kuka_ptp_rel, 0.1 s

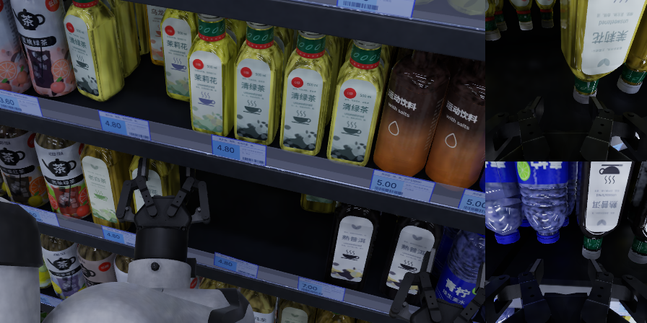R joints -102 43 39 -158 113 94 -68, 420 -418 154, 97 -6 24, 7 100 0, 56. L joints -102 55 43 -137 90 102 -48, 474 14 167, 89 26 38, -28 96 0, 56. Camera -116 -291 809, 68 21 -70, 30 -95 0

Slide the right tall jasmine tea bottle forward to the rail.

R: GRIP(56.4)
L: PTP_REL {A1 0.75, A2 0.03, A3 -0.35, A4 0.88, A5 0.66, A6 -0.35, A7 0.24}
